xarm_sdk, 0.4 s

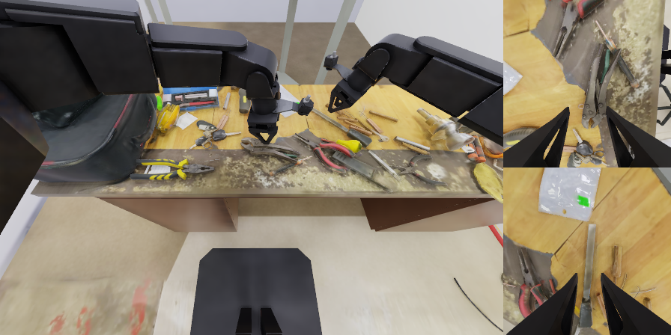R 645 -236 60, 17 18 -97, 70 -71 0, 34. L 536 -22 62, -2 -16 -99, -98 19 -1, 56. Base. Camera 220 25 418, 50 -1 -87, 0 -100 0
right.set_servo_cartesian([645.4, -235.8, 60.1, -179.7, -14.3, 44.7])
right.set_gripper_position(291)
left.set_servo_cartesian([535.7, -22.2, 61.8, -179.5, -9.4, -101.2])
left.set_gripper_position(476)
base.move(0.0, 0.0, 0.0)

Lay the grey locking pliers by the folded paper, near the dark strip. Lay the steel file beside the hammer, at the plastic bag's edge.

right.set_servo_cartesian([645.4, -235.7, 60.1, -179.7, -14.3, 44.7])
right.set_gripper_position(286)
left.set_servo_cartesian([530.8, -21.7, 61.2, -179.1, -8.0, -105.0])
left.set_gripper_position(487)
